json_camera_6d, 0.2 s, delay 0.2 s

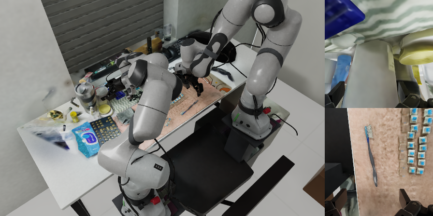R 184 -94 1466, 17 65 74, -61 -52 60, 88. L -366 -84 1502, -85 40 34, 10 76 -64, 88. Camera 1176, 0 -64 -77
{"right": {"position": [0.184, -0.094, 1.466], "rotation": [-0.776, 0.550, -0.309, -0.609, -0.524, 0.595], "gripper": 0.088}, "left": {"position": [-0.366, -0.084, 1.502], "rotation": [0.516, 0.514, 0.685, 0.101, 0.758, -0.645], "gripper": 0.088}}

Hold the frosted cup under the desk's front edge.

{"right": {"position": [0.185, -0.080, 1.471], "rotation": [-0.681, 0.626, -0.380, -0.711, -0.442, 0.547], "gripper": 0.088}, "left": {"position": [-0.365, -0.081, 1.504], "rotation": [0.525, 0.503, 0.686, 0.103, 0.763, -0.639], "gripper": 0.088}}
